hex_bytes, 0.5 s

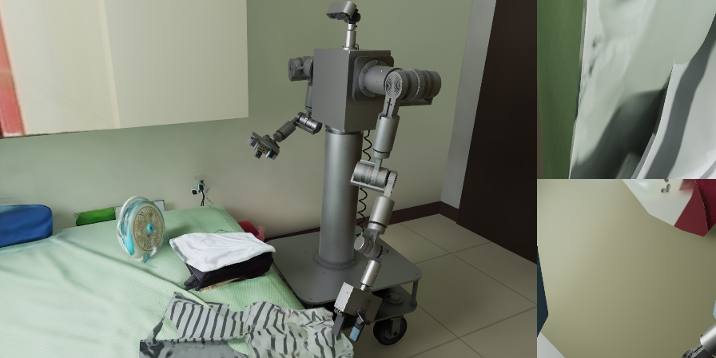R -27 490 1703, -3 -5 -100, 83 55 -6, 55. L 247 904 1028, -42 82 -39, -75 -55 -36, 82. Camera 923, 0 34 94, 100 0 0

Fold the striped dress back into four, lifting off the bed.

8008008008008008005517F880A84A8107FD800001
